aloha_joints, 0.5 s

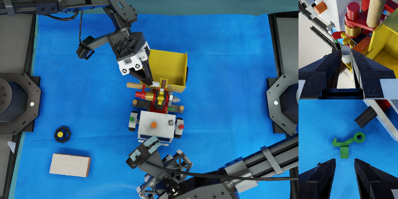R joints 29 32 -8 -17 64 85, -194 -15 32, 20 15 -97, 66 -75 2, 23. L joints 24 14 9 -55 72 -141, 28 20 170, -68 -39 -63, 70 -8 -71, 11. Camera -136 20 657, 23 -1 -97, 1 -100 1
[0.423, 0.244, 0.149, -0.953, 1.263, -2.459, 0.17, 0.509, 0.567, -0.134, -0.295, 1.111, 1.481, 0.36]

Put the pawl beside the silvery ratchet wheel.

[0.428, 0.241, 0.154, -0.952, 1.266, -2.456, 0.00, 0.498, 0.595, -0.122, -0.301, 1.069, 1.487, 0.37]
